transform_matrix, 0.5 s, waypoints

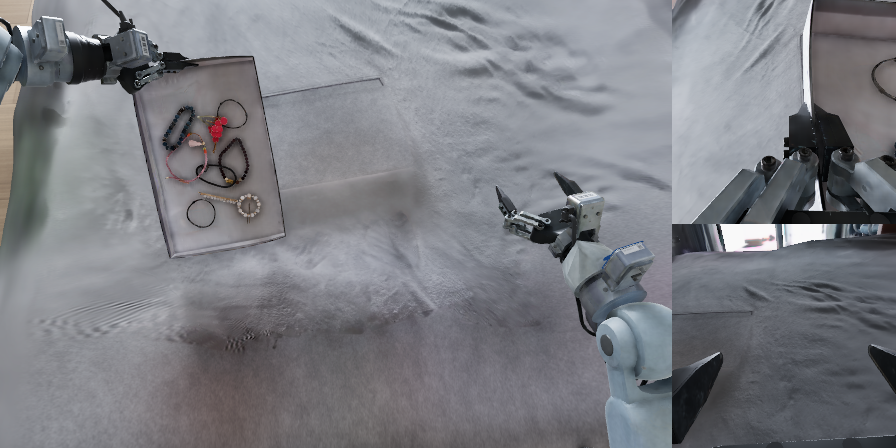R 542 -340 156, 93 24 -27, 25 -97 0, 101. L 726 193 212, 42 -76 -50, -87 -18 -46, 3. Camera 150 -2 850, 41 -4 -91, -2 -100 4
right matrix: 0.261 0.246 0.933 0.542 0.063 -0.969 0.238 -0.340 0.963 -0.003 -0.269 0.156; gripper: 0.101
left matrix: -0.257 -0.872 0.416 0.726 -0.629 -0.176 -0.757 0.193 0.734 -0.456 -0.503 0.212; gripper: 0.003

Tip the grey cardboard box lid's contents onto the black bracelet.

left matrix: -0.374 -0.777 0.506 0.767 -0.659 -0.161 -0.735 0.217 0.653 -0.608 -0.451 0.257; gripper: 0.000
